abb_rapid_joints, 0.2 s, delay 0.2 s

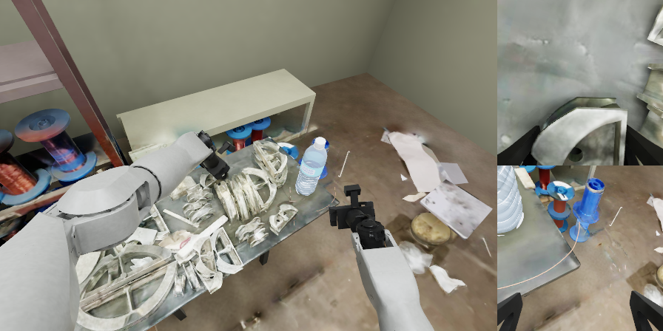R joints 6 -10 1 98 1 -39 0, 593 -292 68, 79 -10 -60, 2 -98 19, 89. L joints 63 18 -92 -32 46 38 35, 783 159 21, 20 -21 -96, -72 -69 0, 63. Torso joints -64. Base. Camera 156 60 794, 65 -2 -76, -1 -100 2
T_ROB_R: MoveAbsJ [6.5,-9.5,0.6,97.8,1.2,-39.0,-0.5], vmax, fine, tool0;
T_ROB_R: g_MoveTo 89.4;
T_ROB_L: MoveAbsJ [63.4,18.0,-91.8,-31.9,46.1,37.5,35.2], vmax, fine, tool0;
T_ROB_L: g_MoveTo 62.5;
Set_torso [-63.6];
Set_base [0.0,0.0,0.0];

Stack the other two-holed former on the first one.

T_ROB_R: g_MoveTo 89.2;
T_ROB_L: MoveAbsJ [64.3,21.5,-91.5,-40.1,46.4,42.3,33.2], vmax, fine, tool0;
T_ROB_L: g_MoveTo 21.7;
Set_base [-0.1,0.2,0.0];
